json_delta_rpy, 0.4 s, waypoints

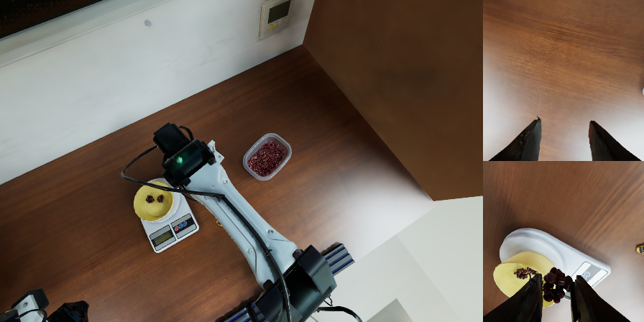R 399 -131 150, 14 21 -97, -88 -42 -22, 20. L 250 228 168, 32 9 -94, 27 -96 0, 41. Camera 226 -196 726, 27 -14 -95, -49 -87 0

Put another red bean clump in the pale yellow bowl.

{"right": {"position": {"x": 11.8, "y": 118.9, "z": -22.5}, "rotation": {"roll": 1.4, "pitch": 9.0, "yaw": -4.3}, "grip": 0.20}, "left": {"position": {"x": -0.1, "y": 0.0, "z": 0.0}}}
